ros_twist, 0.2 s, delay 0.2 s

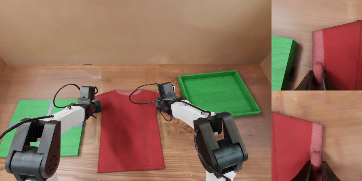R 484 -152 19, 53 -8 -84, -15 -99 0, 11. L 472 229 22, 55 11 -83, 20 -98 0, 11. Camera 62 5 783, 55 0 -83, -1 -100 0

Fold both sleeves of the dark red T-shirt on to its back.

right_twist: {linear: {x: -0.002, y: 0.001, z: -0.002}, angular: {x: 0.00, y: 0.00, z: 0.00}}
right_gripper: {position: 0.000}
left_twist: {linear: {x: 0.002, y: 0.000, z: 0.002}, angular: {x: 0.00, y: 0.00, z: 0.00}}
left_gripper: {position: 0.000}
